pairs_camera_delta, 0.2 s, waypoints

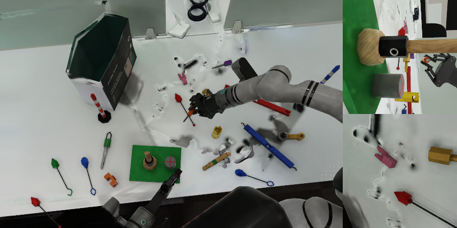R 72 -14 1007, -54 19 82, 64 73 25, 13. L 13 180 914, 57 -64 50, 14 -53 -84, 30. Camera 1017, 0 -36 -93

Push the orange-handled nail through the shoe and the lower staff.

R: position x=-29 y=+12 z=-1 rotation rx=+3.6 ry=-3.9 rz=-5.4 grip=-13 | L: grip=+1
